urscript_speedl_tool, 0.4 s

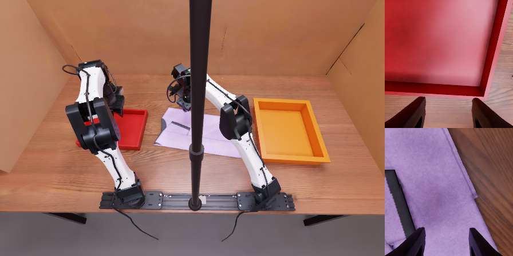R -22 748 613, -9 98 17, 58 -9 81, 36. L -326 683 517, 1 100 0, 100 -1 -1, 38. Camera 845, 0 84 55, 100 0 0

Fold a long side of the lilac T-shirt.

speedl(in_tool([-0.053, 0.051, 0.050, 0.07, -0.13, -0.48]), a=5) # right
rq_move(153) # right
speedl(in_tool([0.000, 0.000, 0.000, 0.00, 0.00, 0.00]), a=5) # left
rq_move(149) # left
